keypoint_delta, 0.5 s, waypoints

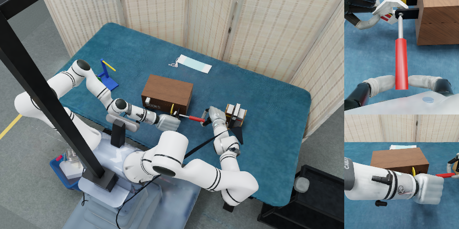R 156 1077 629, -63 76 14, 28 5 96, 16, tips -2 97 118, -15 113 148, -15 87 76, -34 78 72, -51 80 66. L -7 1099 623, 1 89 46, 89 20 -41, 7, tips 0 96 114, 21 109 145, 21 87 84, 37 78 73, 54 80 67. Camera 1155, 1 85 53, 100 -1 0

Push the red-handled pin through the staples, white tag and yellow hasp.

R500500500505501516496499484t500500500r500500500 L502500506494497504506500498t500500501i500500500r500500500
